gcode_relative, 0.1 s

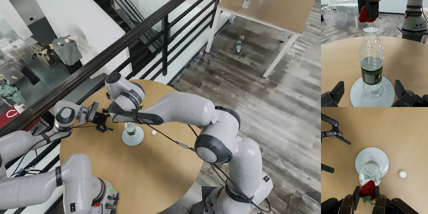R 382 218 263, 0 -1 -100, 46 -89 0, 31. L 389 311 158, -8 -91 -41, -100 9 0, 89. Camera -107 -12 1194, 52 4 -85, 6 -100 -1

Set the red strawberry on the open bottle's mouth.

T1 G91 G1 X0.0 Y-0.1 Z-0.5 A-0.1 B-0.1 C0.0 S43.7
T2 G91 G1 X0.0 Y0.0 Z0.0 A0.0 B0.0 C0.0 S89.2
